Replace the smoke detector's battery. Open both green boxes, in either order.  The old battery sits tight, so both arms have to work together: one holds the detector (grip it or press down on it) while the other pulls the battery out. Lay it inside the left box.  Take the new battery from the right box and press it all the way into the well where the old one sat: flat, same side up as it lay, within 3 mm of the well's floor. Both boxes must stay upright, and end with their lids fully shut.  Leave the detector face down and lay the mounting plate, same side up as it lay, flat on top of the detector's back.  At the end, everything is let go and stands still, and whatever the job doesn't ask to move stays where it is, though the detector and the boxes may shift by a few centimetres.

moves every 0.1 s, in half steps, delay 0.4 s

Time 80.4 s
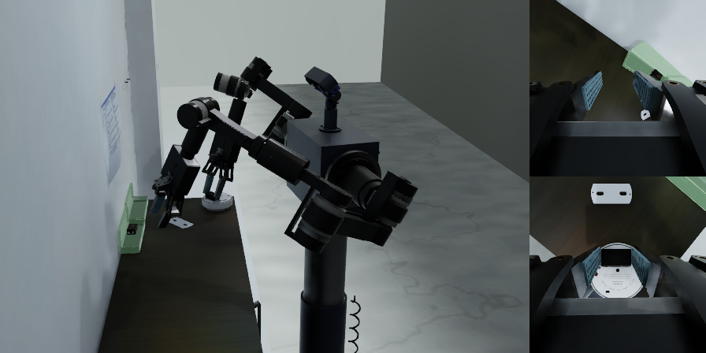C520 R458684715471591469427500569044 L430667630458589517451462579047 E500540

R502504501
R500504500
hold
hold
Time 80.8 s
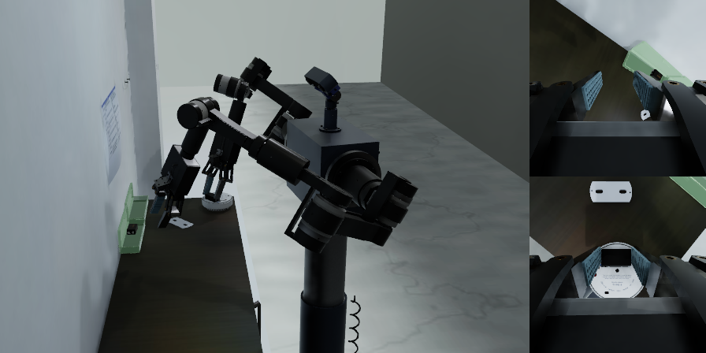C520 R458685715471591469427500569044 L430667630458589517451462579047 E500540

hold
hold
R500500500499500502514
R500500500500500500511
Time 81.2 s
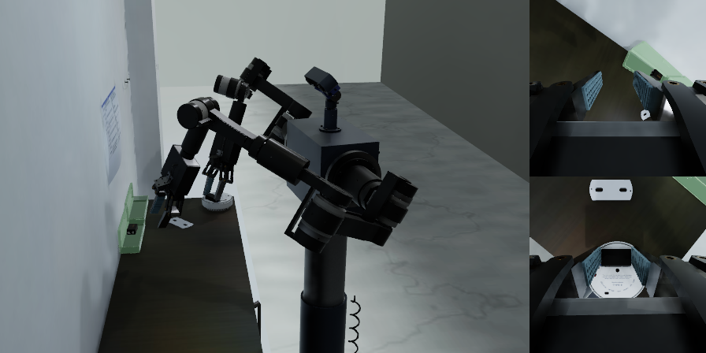C520 R458685715471591469427500569044 L430667630458589517451462579047 E500540

R500500500500500500508
hold
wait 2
R500496500
R500492500
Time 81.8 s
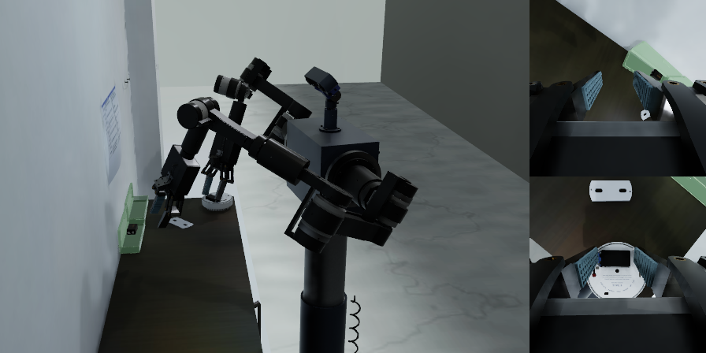C520 R458685715471590469427500569053 L430667630458589517451462579047 E500540

R500482500
R500474500
R499484498500500500495
R497496497500498500495
R498500499500498500491
R500500500500500500491
